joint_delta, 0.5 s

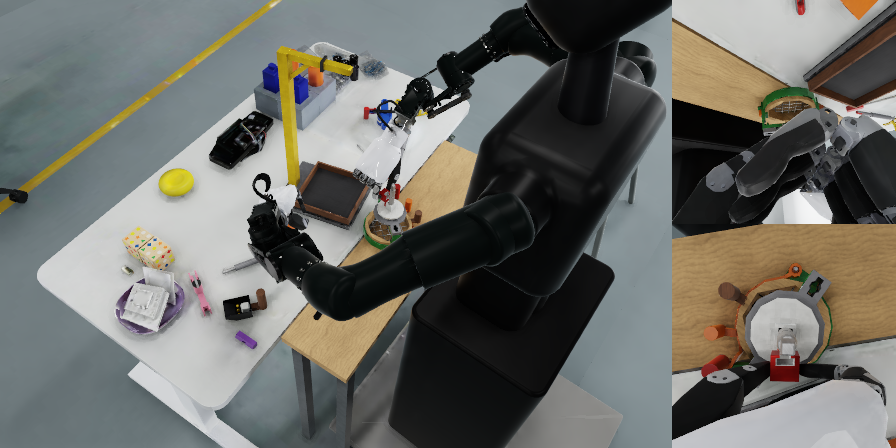R joints 81 -10 -23 63 -105 -14 30, 342 1 122, -25 3 -97, 7 100 2, 21, tips -15 123 191, -16 172 200, -26 128 150, -48 134 143, -69 139 137. L joints -51 44 -18 -66 97 -5 -31, 421 196 158, -35 -62 -70, 80 -59 11, 20, tips 57 135 191, 60 178 200, 60 135 146, 80 139 136, 101 145 128. Camera -145 775 1143, 40 -48 -78, -77 -64 0

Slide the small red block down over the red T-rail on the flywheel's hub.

R504501499505498501502479t500500500i500499500 L500500500500500500500504t500500500i500500500
